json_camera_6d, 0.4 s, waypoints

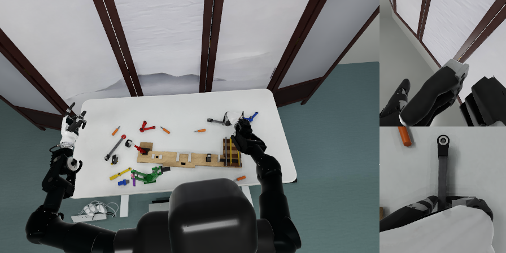R 191 -22 1283, -52 31 79, 19 -86 47, 11, tips -18 143 184, -14 175 188, -25 143 149, -46 148 144, -68 151 138. L -476 -81 977, 42 -89 -17, -67 -43 60, 97, tips 41 91 187, 35 212 182, 49 130 149, 69 135 140, 89 138 130. Camera 1143, 0 -47 -88
{"right": {"position": [0.191, -0.022, 1.283], "rotation": [-0.830, -0.395, -0.393, 0.189, -0.863, 0.468], "gripper": 0.011, "thumb": [-0.018, 0.143, 0.184], "index": [-0.014, 0.175, 0.188], "middle": [-0.025, 0.143, 0.149], "ring": [-0.046, 0.148, 0.144], "little": [-0.068, 0.151, 0.138]}, "left": {"position": [-0.476, -0.081, 0.977], "rotation": [0.611, 0.133, 0.780, -0.674, -0.429, 0.601], "gripper": 0.097, "thumb": [0.041, 0.091, 0.187], "index": [0.035, 0.212, 0.182], "middle": [0.049, 0.130, 0.149], "ring": [0.069, 0.135, 0.140], "little": [0.089, 0.138, 0.130]}}

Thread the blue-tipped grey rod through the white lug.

{"right": {"position": [0.196, -0.035, 1.263], "rotation": [-0.830, -0.396, -0.394, 0.194, -0.866, 0.461], "gripper": 0.000, "thumb": [-0.018, 0.143, 0.184], "index": [-0.014, 0.175, 0.188], "middle": [-0.025, 0.143, 0.149], "ring": [-0.046, 0.148, 0.144], "little": [-0.068, 0.151, 0.138]}, "left": {"position": [-0.476, -0.081, 0.977], "rotation": [0.611, 0.133, 0.780, -0.674, -0.429, 0.601], "gripper": 0.097, "thumb": [0.041, 0.091, 0.187], "index": [0.035, 0.212, 0.182], "middle": [0.049, 0.130, 0.149], "ring": [0.069, 0.135, 0.140], "little": [0.089, 0.138, 0.130]}}
